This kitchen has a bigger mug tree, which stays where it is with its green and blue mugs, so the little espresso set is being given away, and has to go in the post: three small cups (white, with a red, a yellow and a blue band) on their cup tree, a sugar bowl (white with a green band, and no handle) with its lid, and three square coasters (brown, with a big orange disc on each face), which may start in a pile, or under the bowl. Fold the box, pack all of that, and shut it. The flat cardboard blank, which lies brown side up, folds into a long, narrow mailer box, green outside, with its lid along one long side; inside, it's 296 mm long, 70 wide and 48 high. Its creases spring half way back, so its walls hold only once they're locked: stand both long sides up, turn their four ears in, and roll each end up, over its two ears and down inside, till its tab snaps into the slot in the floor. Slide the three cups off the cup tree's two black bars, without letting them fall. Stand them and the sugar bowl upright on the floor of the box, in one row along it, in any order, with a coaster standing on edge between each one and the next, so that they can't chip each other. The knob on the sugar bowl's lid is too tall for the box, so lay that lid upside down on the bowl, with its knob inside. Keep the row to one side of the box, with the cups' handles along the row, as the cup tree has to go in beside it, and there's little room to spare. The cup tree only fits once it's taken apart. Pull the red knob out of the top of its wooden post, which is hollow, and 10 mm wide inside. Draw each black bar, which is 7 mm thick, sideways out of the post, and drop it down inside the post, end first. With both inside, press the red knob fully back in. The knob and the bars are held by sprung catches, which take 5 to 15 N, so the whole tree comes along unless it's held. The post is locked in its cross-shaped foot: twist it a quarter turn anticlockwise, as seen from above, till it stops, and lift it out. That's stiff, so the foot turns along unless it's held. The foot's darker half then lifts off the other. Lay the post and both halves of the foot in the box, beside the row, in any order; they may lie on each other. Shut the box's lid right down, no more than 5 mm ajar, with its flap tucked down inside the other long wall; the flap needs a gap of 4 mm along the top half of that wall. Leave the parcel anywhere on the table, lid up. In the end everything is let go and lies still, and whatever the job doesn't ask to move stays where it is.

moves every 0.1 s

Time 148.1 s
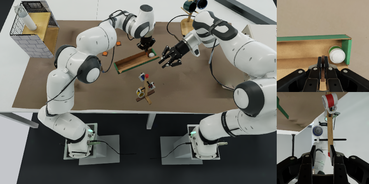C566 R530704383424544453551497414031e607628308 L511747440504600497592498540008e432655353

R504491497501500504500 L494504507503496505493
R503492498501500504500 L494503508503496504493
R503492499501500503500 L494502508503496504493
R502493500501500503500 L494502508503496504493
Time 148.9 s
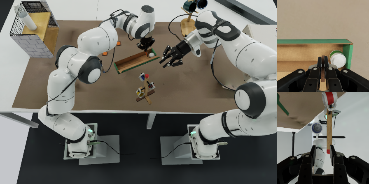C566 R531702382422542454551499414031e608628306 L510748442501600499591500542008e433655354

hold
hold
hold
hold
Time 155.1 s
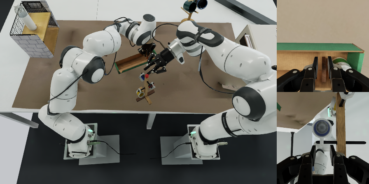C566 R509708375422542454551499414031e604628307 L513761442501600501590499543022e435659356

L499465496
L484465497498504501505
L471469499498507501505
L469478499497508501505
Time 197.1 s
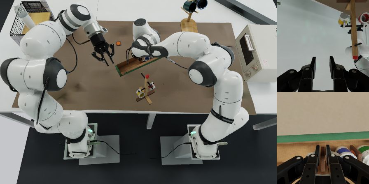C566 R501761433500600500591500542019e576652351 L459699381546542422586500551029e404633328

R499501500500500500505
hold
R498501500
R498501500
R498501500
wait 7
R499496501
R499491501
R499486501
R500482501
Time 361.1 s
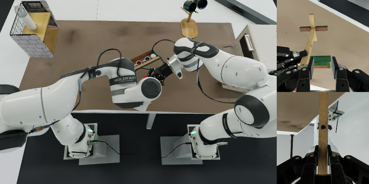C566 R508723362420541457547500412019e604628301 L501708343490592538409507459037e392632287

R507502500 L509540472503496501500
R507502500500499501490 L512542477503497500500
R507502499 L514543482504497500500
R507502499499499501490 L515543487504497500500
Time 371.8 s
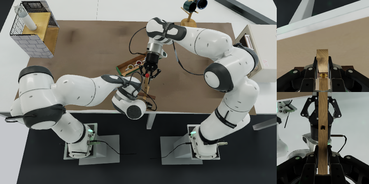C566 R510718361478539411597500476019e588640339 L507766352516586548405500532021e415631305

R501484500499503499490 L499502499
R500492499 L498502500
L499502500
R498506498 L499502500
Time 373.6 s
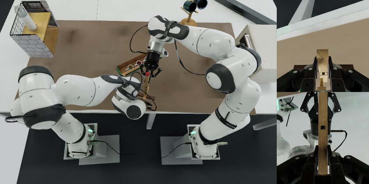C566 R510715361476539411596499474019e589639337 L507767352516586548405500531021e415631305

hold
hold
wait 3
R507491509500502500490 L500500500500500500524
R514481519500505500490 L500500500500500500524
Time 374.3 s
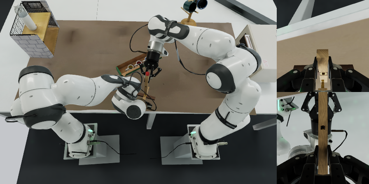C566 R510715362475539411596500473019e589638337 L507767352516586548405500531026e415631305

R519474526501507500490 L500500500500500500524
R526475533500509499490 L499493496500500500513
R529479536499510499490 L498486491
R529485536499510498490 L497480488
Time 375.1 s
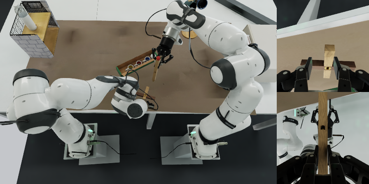C566 R525708384460542419590502457019e595638339 L509761349517588544404505527044e411630301

R527498540497509498490 L482487504496487498500
R527499541496508498490 L483491505495486498500
R527499542496508499490 L484492506494485498500
R527499543496508499490 L484493505494484498500
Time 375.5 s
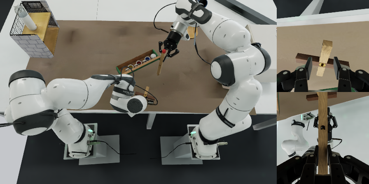C566 R533708395453543423586503449019e598640343 L507760351514590541401510512044e409630300

R526499542496508499490 L485493505494484498500
R526498542495509499490 L487492504494483498500
R526498543495509499490 L488491504494483498500
R526498543495509499490 L490490504494482498500
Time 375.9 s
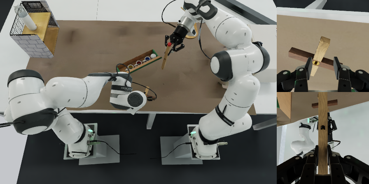C566 R541708407446543427581503442019e600644349 L505760354511593536401514496044e409630301

R526498543495509499490 L491489504494481497500
R526499543495509499490 L492489503493481497500
R526500543495509499490 L492490502493481498500
R526500543495509499490 L492490502493481498500
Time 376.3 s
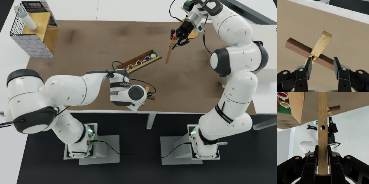C566 R549709419439542432575503434019e603648355 L503759357509594532404516477044e408630302

R527501544495509499490 L492490501493481499500
R527501543495509500490 L493491501493481499500
R527502543495509500490 L494491500493481499500
R528502544495509500490 L494492500493481499500
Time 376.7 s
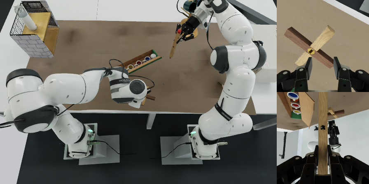C566 R557709431433541438569503427019e607654362 L502757359505596527410517459044e408630302

R528503543495508500490 L495493500493481499500
R520502531495505499490 L494493501492478499500
R512501518495503499490 L494493502491476499500
R504500508495501499490 L494494504490474499500
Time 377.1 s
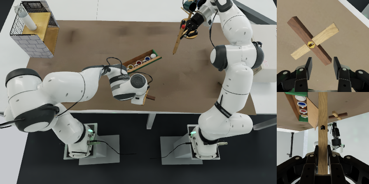C566 R563711440429540442565503424019e610661367 L500756361502597522421516440044e408630303

R500498503496500499490 L495494505489473500500
R500497501496500499490 L496495505489472501500
R500497501496501499490 L497496505489472501500
R500499501496501499490 L498497504489472501500
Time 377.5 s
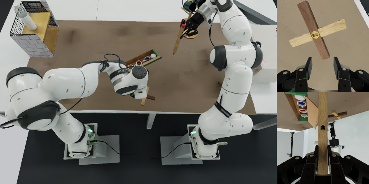C566 R563710440430540441565501424019e610662368 L498754365498599515441511420044e409630304

L498497504489472502500
L499500502490475502500
L500503501491477502500
L502507497492484501500
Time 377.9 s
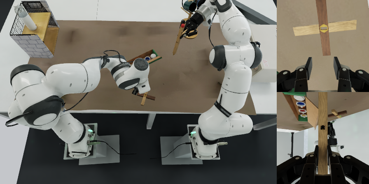C566 R562710441430538440564499423019e610663369 L496754368494599508462505408044e411630308

R502499500 L502509494494490501500
R502498500 L503509491495495501500
R501498500 L503508491496497500500
L504508491496498500500
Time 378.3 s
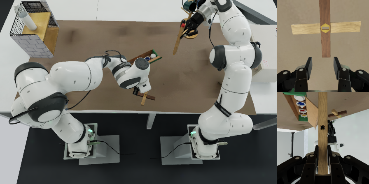C566 R563710441429538441564499423019e611664369 L496758368492600505467502406044e414631310

L505508492497498499500
L505506493497498499500
L505503493497499499500
L505501494
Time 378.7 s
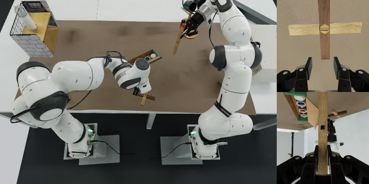C566 R563710441429538441564499423019e611664369 L496759368492600504467501406044e415631311

L505499494
L505499494
L505499494
L504499494
L504499495
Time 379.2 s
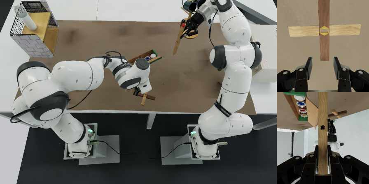C566 R563710441429538441564499423019e611664369 L497759367493600503468501405044e415631311

L502500496
L501500498
hold
hold
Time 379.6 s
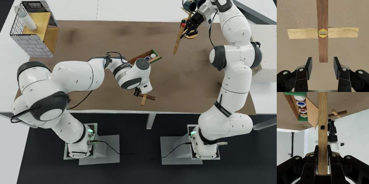C566 R563710441429538441564499423019e611664369 L497759366493600503469500405044e415631311

hold
hold
hold
hold
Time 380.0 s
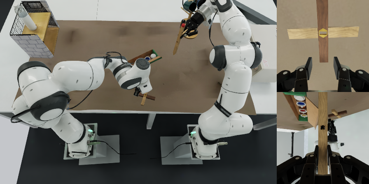C566 R563710441429538441564499423019e611664369 L497759367493600502468500405044e415631311

hold
L498507499500499500500
L497515499500497500500
L497520499
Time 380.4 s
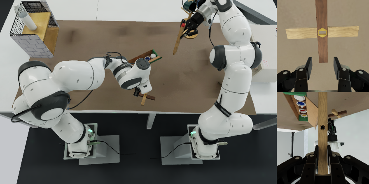C566 R563710441429538441564499423019e611664369 L497761366492600501468499405044e416631312

L497522499501497500500
L498521500502497499500
L499518500502497499500
L498512500503497499500
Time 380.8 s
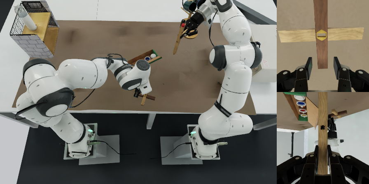C566 R563710441429539441564499423019e611664369 L497766366492600499468497405044e418632315

L498507500504497499500
L498504501504497499500
L497503501504498499500
L497503501504498499500
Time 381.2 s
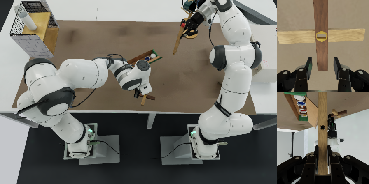C566 R563710441429538441564499423019e611663369 L497767366492600499469497405044e419632316

L497503501504498499500
L496502501504498499460
L496501500503499500460
L496499500502500500460
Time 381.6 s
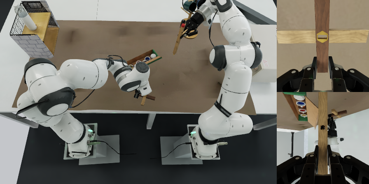C566 R563710441429538440564499423019e611663369 L497768366493600501471499404023e419632316

L497497501501500500476
L498496501501500500480
L498496501501500500480
L498497501501500500480
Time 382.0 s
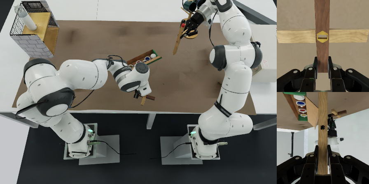C566 R563710440429538440564499423019e611663369 L496768366493600502471500404021e418632315

L499497500
L500498500
hold
hold
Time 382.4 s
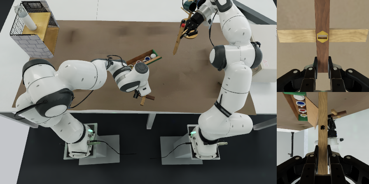C566 R563710440429538440564499423019e611663369 L496767366493600503471501404021e418632314

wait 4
L501496500
L501492500
L501484500
L501478500
L499466501499499501490
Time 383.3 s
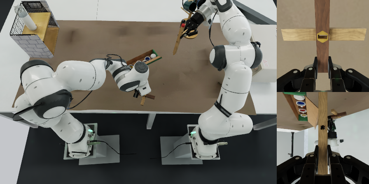C566 R563710441429538441564499423019e611663369 L496764367493600504471502404021e416631313

L499457503498497502490
L497443512496492503490
L497434521494486504490
L496428528494482505490
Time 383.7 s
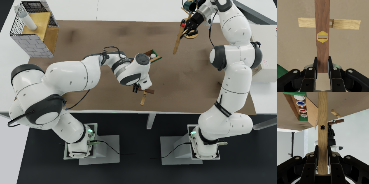C566 R563710441429538441564499423019e611663369 L493749371488599504478501402021e411630308

L497427531493480505490
L497433534493479505490
L498439536492479505490
L498454539493481505490
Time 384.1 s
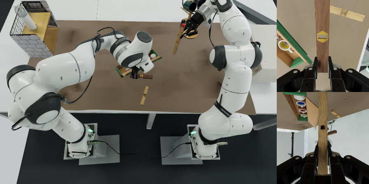C566 R563710441429538441564499423019e611663369 L489727381482598500500500400021e410630308

L499468541493483505490
L501482540493486505490
L500492543493488506490
L499497546494488506490
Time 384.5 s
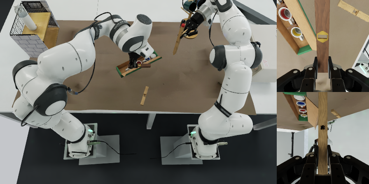C566 R563710441429538441564499423019e611663369 L485719392479597494516497401021e414632315

L497499549495488506490
L496501551495488507490
L495503552495488507490
L496505552495488507490
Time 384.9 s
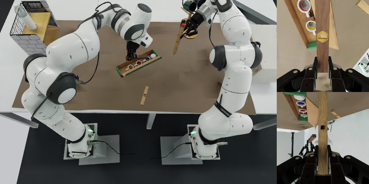C566 R563710441429538441564499423019e611663369 L482718406474596490529498404021e419635326

L498518547496487507490
L499529541496486507490
L500534532496488507490
L502538523496490506490
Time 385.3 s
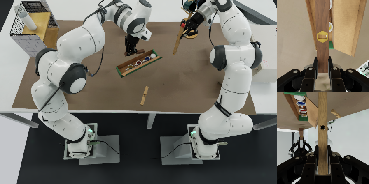C566 R563710441429538441564499423019e611663369 L479725417470594486542500409021e424640337

L503536516496492506490
L503532512497494505490
L503527510498495504490
L503521509498497503490
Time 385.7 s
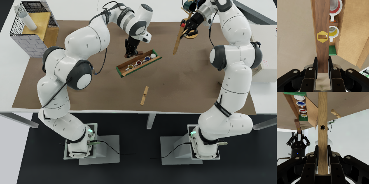C566 R563710441429538441564499423019e611663369 L479734420466592482549501413021e427644342

L504518508
L505517507
L505516507
L505517506
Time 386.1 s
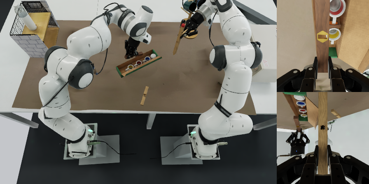C566 R563710441429538441564499423019e611663369 L479737420466592482550501413021e428645343

L505517506
L504518505
L504517505
L503515504
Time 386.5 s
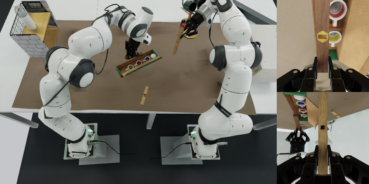C566 R563710441429538441564499423019e611663369 L479739421466592481550501413021e428646344

L502512504
L502510503
L502509503
L502509503
L502509503
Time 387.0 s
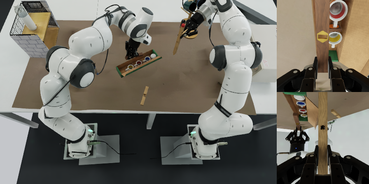C566 R563710441429538441564499423019e611663369 L479740421466592481550501414021e429647345

L502508503
L503506502
L503502501
L504499501
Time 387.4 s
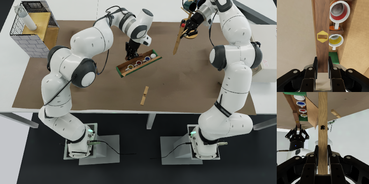C566 R563710441429538441564499423019e611663369 L479743421465592481550501414021e429648346

L503497501
L502497501
L500498500
hold
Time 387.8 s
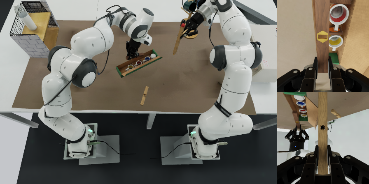C566 R563710441429538441564499423019e611663369 L480742422465592482550501413021e430648346

L498500498
L499500498
L499500497
L500500498
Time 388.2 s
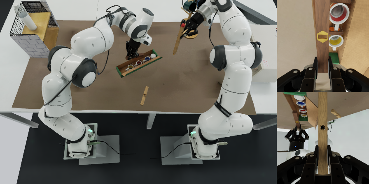C566 R563710441429538441564499423019e611663369 L480742422465592481549501413021e430648346

L500499498
hold
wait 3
L501504499
L501507499500499499490
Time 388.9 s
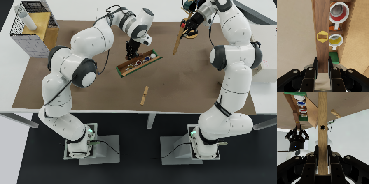C566 R563710441429538441564499423019e611663369 L480742422465592481549501413021e430648346

L501511499
L501513499
L501513500
L501512501
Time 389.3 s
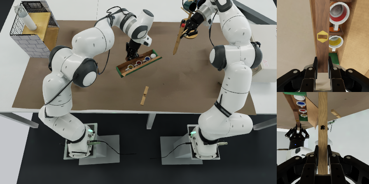C566 R563710441429538441564499423019e611663369 L480745422464591480549500413021e430649347

L500510503
L499508503
L499507504
L498507505
